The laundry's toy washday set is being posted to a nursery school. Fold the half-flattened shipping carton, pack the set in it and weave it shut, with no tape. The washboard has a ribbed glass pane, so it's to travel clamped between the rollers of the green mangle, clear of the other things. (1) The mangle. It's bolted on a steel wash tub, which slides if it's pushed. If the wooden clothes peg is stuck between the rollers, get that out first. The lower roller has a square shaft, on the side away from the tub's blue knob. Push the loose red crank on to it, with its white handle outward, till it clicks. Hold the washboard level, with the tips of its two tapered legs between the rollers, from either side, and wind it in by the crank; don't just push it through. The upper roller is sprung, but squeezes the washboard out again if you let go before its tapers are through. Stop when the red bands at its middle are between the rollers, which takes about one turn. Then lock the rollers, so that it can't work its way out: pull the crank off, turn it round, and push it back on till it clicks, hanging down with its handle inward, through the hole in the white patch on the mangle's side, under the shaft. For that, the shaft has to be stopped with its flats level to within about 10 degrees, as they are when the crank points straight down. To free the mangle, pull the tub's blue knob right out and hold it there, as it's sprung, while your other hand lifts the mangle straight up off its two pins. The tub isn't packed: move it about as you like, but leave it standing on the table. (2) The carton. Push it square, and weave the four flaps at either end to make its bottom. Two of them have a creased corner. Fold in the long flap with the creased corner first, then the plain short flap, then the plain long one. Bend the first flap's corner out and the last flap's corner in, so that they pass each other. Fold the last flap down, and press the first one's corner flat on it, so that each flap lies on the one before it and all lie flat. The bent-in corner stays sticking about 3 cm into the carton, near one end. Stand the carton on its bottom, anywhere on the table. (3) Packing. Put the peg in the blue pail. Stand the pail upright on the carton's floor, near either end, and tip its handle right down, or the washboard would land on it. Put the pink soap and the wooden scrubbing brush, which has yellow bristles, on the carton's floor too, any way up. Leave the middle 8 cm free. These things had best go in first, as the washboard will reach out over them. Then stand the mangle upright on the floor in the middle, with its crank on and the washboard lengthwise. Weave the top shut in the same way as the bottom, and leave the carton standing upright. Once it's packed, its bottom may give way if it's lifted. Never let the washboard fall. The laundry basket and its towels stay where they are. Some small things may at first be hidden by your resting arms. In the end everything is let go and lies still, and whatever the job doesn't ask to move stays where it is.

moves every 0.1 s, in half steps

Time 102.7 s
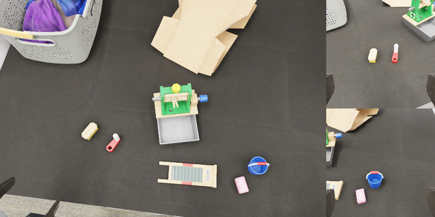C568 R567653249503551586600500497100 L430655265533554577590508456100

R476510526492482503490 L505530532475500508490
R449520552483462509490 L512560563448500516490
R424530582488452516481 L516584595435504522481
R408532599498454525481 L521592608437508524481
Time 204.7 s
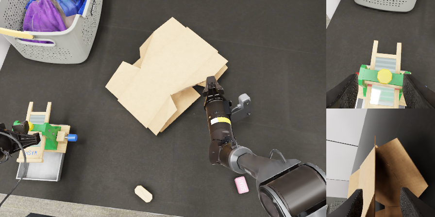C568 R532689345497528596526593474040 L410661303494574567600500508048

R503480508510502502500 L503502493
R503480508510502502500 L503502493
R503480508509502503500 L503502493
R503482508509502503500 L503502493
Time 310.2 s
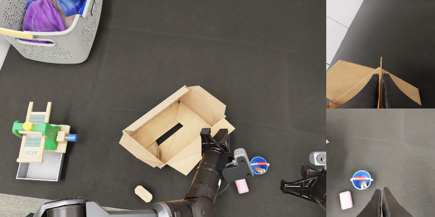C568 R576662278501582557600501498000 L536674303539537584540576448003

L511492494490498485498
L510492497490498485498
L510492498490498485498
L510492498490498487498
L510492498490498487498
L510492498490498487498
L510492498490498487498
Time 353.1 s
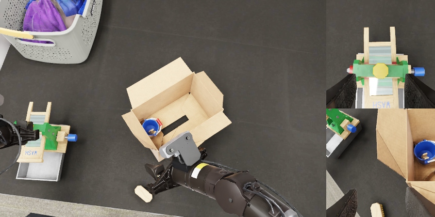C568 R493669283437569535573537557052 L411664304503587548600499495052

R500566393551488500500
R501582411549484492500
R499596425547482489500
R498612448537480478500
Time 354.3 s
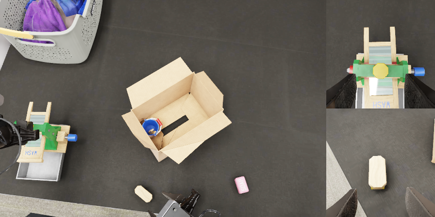C568 R493700261441565548564500577052 L411664304503587548600499495052

hold
hold
hold
hold
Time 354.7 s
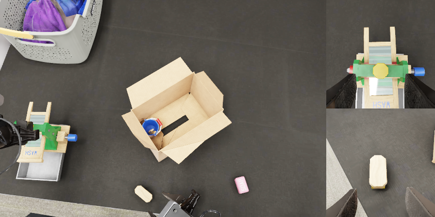C568 R493700261441564548563500578052 L411664304503587548600499495052

hold
R487518508
R476532516500498500500
R469536519500496500500
R469522519
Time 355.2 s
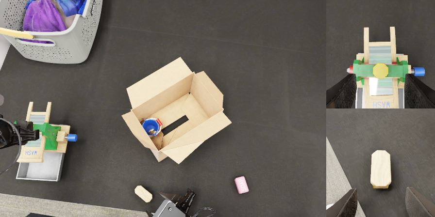C568 R491706262441566547561499579052 L411664304503587548600499495052

R472514518
R476510518501500504500
R479508519
R480506517
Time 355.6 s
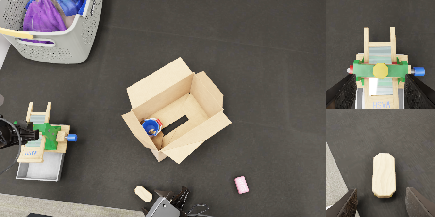C568 R488709264440566546560499580052 L411664304503587548600499495052

R482506517
R486502514
R486502514
R486502516
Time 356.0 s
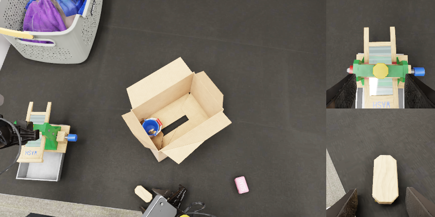C568 R486711265440566546560499580052 L411664304503587548600499495052

R486502516
R490498514
R492494511
R493494509
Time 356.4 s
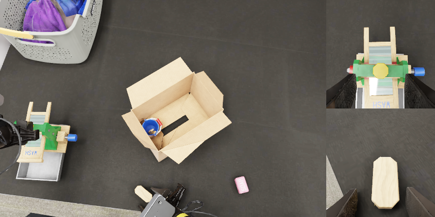C568 R485711265440566546560499580052 L411664304503587548600499495052

R493494509
R495494509
R495494509501500504490
R495494509501500504490
R495494509500502502481
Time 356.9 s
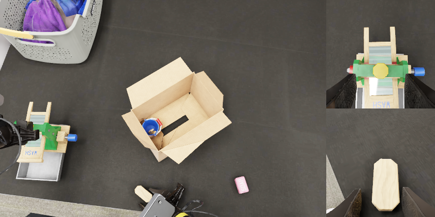C568 R485711265439565545560500580039 L411664304503587548600499495052

R497496509500502502481
R497496507500502502489
R497496509
R497496509
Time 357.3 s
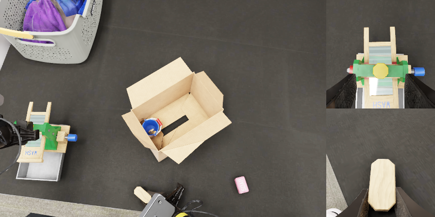C568 R485711265439565545560500580026 L411664304503587548600499495052

R497496509
R497496509500502502490
R497496509500502502490
R497496507502502502483
R497496505502502500490
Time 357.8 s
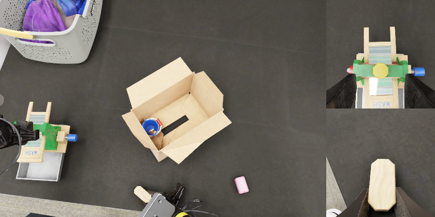C568 R485711266439565545560500580026 L411664304503587548600499495052

R497496505500502500490
R499496504500502500490
R499496504
R499496504
R499496504
R498498502
R499496504
R499496504
R499496504
R499496504
R499496504
R499496504
R499496504
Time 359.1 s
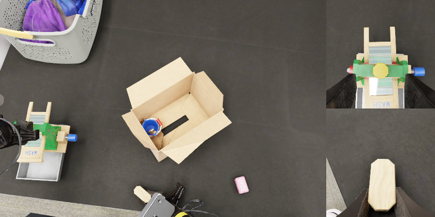C568 R484711266439565545560500580026 L411664304503587548600499495052

R498496502
R498496502
hold
hold
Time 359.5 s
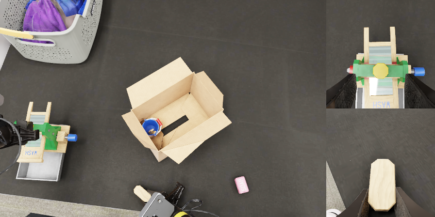C568 R484711266440565546560500580026 L411664304503587548600499495052

hold
R498466500
R498436500
R501410504501500508490
R503398506502500512490
